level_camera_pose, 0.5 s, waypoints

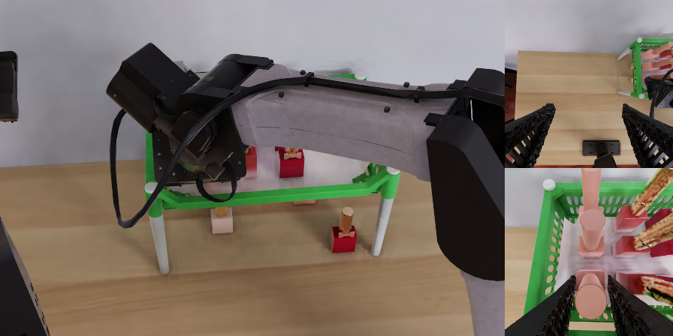R -65 591 590, -7 79 61, 99 1 11, 45. L -289 442 511, -2 88 47, 100 -2 9, 94. Camera 742, 0 71 70, 100 0 0
R484648397493579561599501511045 L428610378498588547600498509094

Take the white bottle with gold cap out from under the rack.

R486631384492568573600504507046
